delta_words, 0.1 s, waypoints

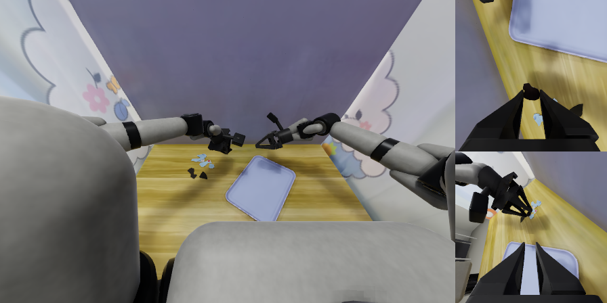R 129 426 445, -89 46 1, 29 54 79, 19. L -7 461 453, 35 92 18, -31 30 -90, 29. Base. Camera 560, 0 72 69, 100 1 0

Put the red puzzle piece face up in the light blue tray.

R left 24 down 1 near 10 tipnear 14 cw 22 tipleft 11 close 1 L right 17 up 8 away 6 tipaway 3 cw 5 tipright 1 close 5 B500500500
